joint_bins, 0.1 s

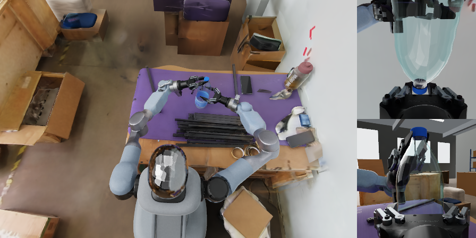R joints -149 -37 89 63 105 27 -58, 652 -186 172, 42 91 0, 91 -42 0, 88. L joints -16 -92 45 -19 83 15 -79, 650 -190 301, -5 -90 44, 100 -7 -2, 30. Camera -109 -27 1234, 45 0 -89, 4 -100 2

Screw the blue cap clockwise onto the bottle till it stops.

128 128 128 128 128 128 128 114 127 128 128 127 128 127 128 148
